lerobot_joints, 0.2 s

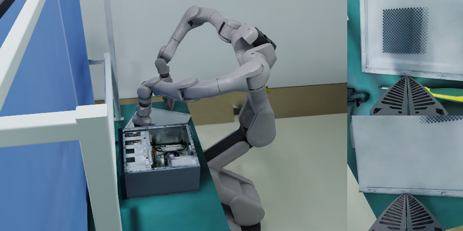R joints 43 -68 -154 -107 44 -40 38, 335 -393 15, -15 3 -99, 91 -39 -15, 0. L joints -2 -6 103 -55 -7 40 -57, 538 -104 16, 14 -5 -99, -92 36 -15, 0. Camera 511 1573 1314, -8 -82 -56, -100 10 0
{"right_j1.pos": 42.7, "right_j2.pos": -67.9, "right_j3.pos": -154.2, "right_j4.pos": -107.3, "right_j5.pos": 43.5, "right_j6.pos": -40.5, "right_j7.pos": 37.6, "right_grip.pos": 0, "left_j1.pos": -1.8, "left_j2.pos": -6.2, "left_j3.pos": 102.8, "left_j4.pos": -54.9, "left_j5.pos": -6.6, "left_j6.pos": 40.2, "left_j7.pos": -56.8, "left_grip.pos": 0}

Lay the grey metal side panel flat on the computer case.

{"right_j1.pos": 45.0, "right_j2.pos": -68.6, "right_j3.pos": -154.7, "right_j4.pos": -108.3, "right_j5.pos": 42.9, "right_j6.pos": -40.4, "right_j7.pos": 39.2, "right_grip.pos": 0, "left_j1.pos": -2.4, "left_j2.pos": -6.6, "left_j3.pos": 102.1, "left_j4.pos": -56.5, "left_j5.pos": -7.1, "left_j6.pos": 41.1, "left_j7.pos": -57.6, "left_grip.pos": 0}
